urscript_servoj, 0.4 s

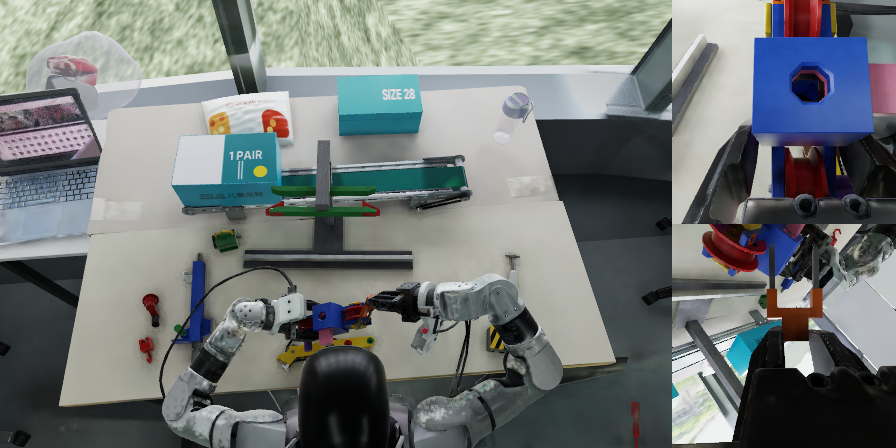R joints -60 -75 15 -12 -14 -69 40, 233 -55 234, 25 79 -56, -53 60 61, 17. L joints -29 59 -20 -19 -38 26 -60, 227 44 93, 2 -88 -47, -100 -4 3, 50. Camera -30 8 1063, 45 0 -90, -3 -100 -2
servoj([-1.0498, -1.3021, 0.2579, -0.2035, -0.2429, -1.2096, 0.6959]) # right
rq_move(201) # right
servoj([-0.5051, 1.0311, -0.3449, -0.3293, -0.6568, 0.4534, -1.0404]) # left
rq_move(100) # left

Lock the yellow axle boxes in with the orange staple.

servoj([-1.3072, -1.1692, 0.3814, -0.2050, -0.2922, -1.3612, 0.7515]) # right
rq_move(255) # right
servoj([-0.5258, 1.0654, -0.3717, -0.3385, -0.6324, 0.4271, -1.1227]) # left
rq_move(231) # left
